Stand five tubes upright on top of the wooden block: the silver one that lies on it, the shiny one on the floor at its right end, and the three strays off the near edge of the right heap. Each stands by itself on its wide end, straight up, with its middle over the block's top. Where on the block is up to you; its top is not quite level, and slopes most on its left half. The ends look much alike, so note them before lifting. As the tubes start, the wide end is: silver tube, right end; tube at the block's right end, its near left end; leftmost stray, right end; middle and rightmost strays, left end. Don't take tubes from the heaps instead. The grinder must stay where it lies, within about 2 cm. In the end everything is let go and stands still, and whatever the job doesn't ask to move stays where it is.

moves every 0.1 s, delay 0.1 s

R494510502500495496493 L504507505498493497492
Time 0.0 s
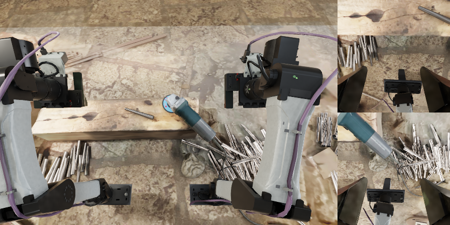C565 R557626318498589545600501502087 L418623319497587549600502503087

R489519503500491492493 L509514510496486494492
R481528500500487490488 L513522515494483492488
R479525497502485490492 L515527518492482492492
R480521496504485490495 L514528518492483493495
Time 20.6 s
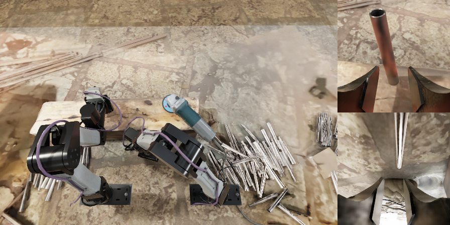C565 R485722292506600497527501596031 L416682358486521597599502514047

L500503500
L500502500
R509494497502505499500 L501501492
R519488493504511497500 L502500484
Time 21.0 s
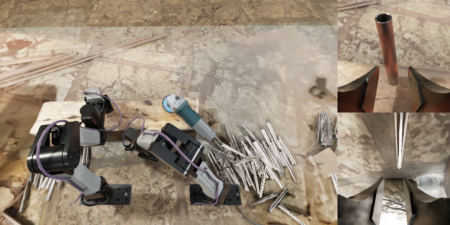C565 R486722292507600497528501596031 L416683357486521597599502514047

R529479491506516496500 L507505474494502503500
R531473494508518497500 L511502469492505507500
R530473495507517497500 L514498471492507508500
R535474495507518497500 L519502474490509510500
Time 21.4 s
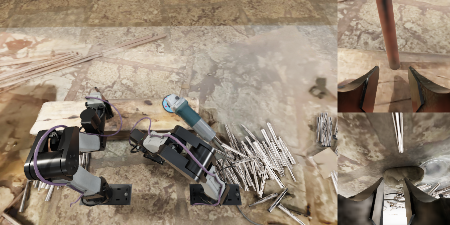C565 R495716289509600501543495590031 L417684349486526596599507512047

R539475495506519496500 L525509475486512511500
R538477494505518496500 L525512478486512510500
R538478497506519496500 L525512476485513510500
R540479496506519496500 L525514474485513511500
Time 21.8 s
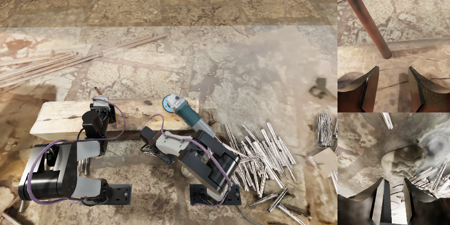C565 R506709288510599506559490580031 L424685344494534594598517500047

R537481496505517496500 L523513475486512510500
R539481497505518496509 L524513475485512510500
R540482498506519496509 L523513474485512510500
R545482497506520496515 L525512472484513511500
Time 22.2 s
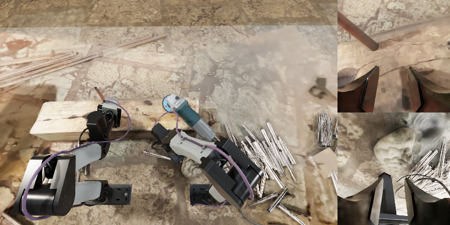C565 R517703288511599510574485566040 L432687339503544590595526485047

R546482497506521496510 L524509472485513512500
R546484497507521496515 L523507472485513512495
R547485497507521495510 L522505474486513512495
R547487496506520495516 L520502476487512512495
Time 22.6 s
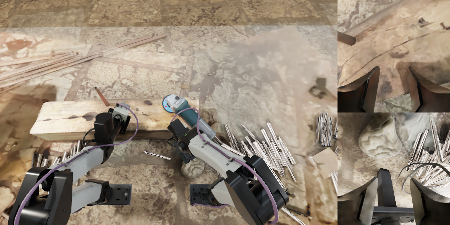C565 R531698289514598515587480544058 L441690331513556582589531465043

R547487496506520495510 L519500476488512513500
R547489495506520495515 L517499476489511513500
R546490494506520495510 L516499475489511514500
R546491493506519494515 L514499476489511514500
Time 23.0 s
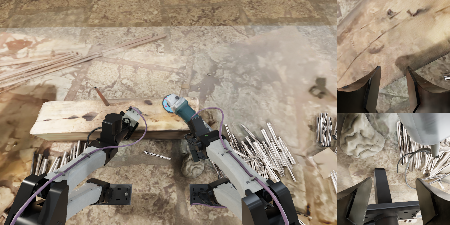C565 R545694289520596519596477517077 L450691325519566573578534448041

R545491493506519494510 L513499476489511514500
R545492492506519494506 L512499476489511514500
R545493492506519494500 L512499475489511514500
R545494492506519494500 L511501475490511514500
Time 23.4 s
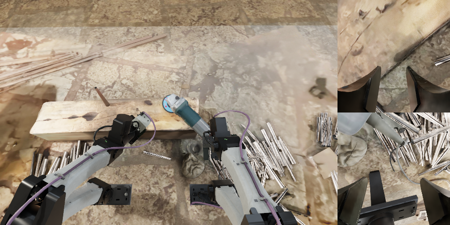C565 R559691286528594519596474489086 L458692318523575562566535433041

R545494493507518494500 L510503475489511515500
R545494494508519494500 L509506475489511516500
R546494496509519493500 L508508476488511516500
R546494497510518493500 L507509476488511516500
